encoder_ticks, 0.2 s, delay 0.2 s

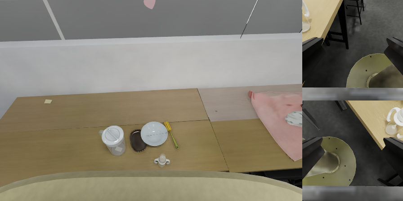R joints -103 62 44 -111 19 46 -16, 248 -103 194, 28 51 -81, 88 -48 0, 77. L joints -76 -79 156 -63 26 -7 -13, 246 18 98, 20 -79 -58, -97 -24 0, 78. Torso joints 433. Base. Camera 117 -1 1032, 66 0 -75, 0 -100 0
877,2749,2552,790,2264,2575,1868,77,1184,1152,3819,1336,2340,1964,1899,78,433,0,0,2048

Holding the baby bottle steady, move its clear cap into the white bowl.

877,2749,2552,790,2264,2575,1868,76,1184,1152,3820,1336,2340,1964,1899,78,433,20,0,2046
